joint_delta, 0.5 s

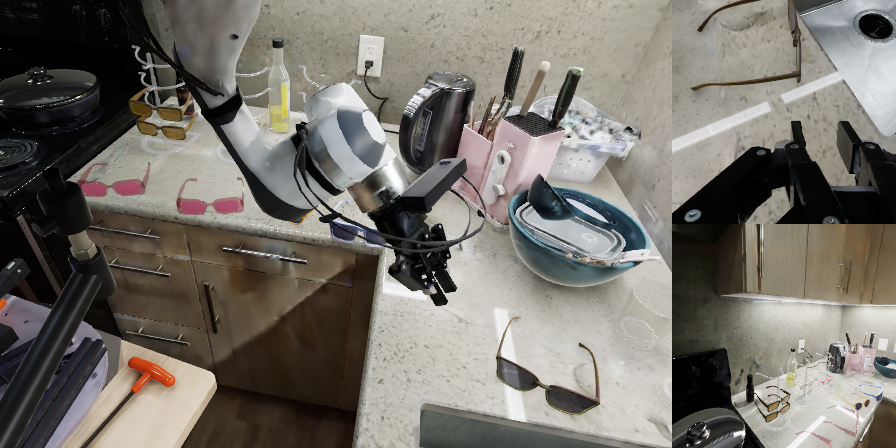R joints -30 46 -31 -105 -62 163 -63, 326 -641 126, -22 -67 -71, -95 30 1, 30. Camera -165 -603 613, 75 22 -63, 32 -95 5

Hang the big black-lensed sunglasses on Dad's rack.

R406565551613559487405499
